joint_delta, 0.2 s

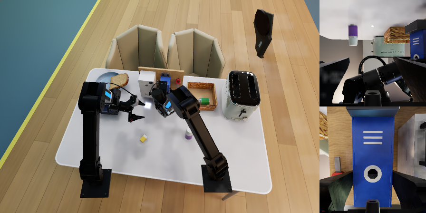R joints 34 143 76 46 39 17, 539 -67 160, 93 -17 -33, 18 98 1, 62. L joints -4 141 76 -16 67 81, 386 70 151, -4 -91 -41, 100 -4 1, 83. Camera -191 -28 1101, 54 0 -84, -4 -100 -3

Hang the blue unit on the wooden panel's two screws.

R501499500489499499516 L500500500500500500501
